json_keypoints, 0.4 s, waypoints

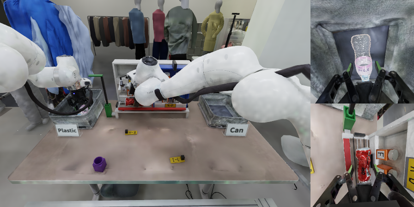R 664 120 102, 43 27 -86, 89 2 45, 72. L 651 456 29, 0 -1 -100, 1 -100 1, 78. Camera -58 15 561, 83 -3 -55, -2 -100 2
{"right": {"points": [612.2, 86.8, 205.6, 623.0, 118.7, 81.6, 705.0, 120.4, 123.4]}, "left": {"points": [651.5, 456.5, 149.2, 651.7, 406.7, 29.5, 650.6, 504.8, 28.9]}}

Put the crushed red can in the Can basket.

{"right": {"points": [622.3, 93.8, 188.0, 650.9, 124.9, 72.7, 697.2, 126.0, 96.2]}, "left": {"points": [651.7, 456.5, 189.2, 651.7, 406.9, 69.5, 650.6, 504.6, 68.9]}}
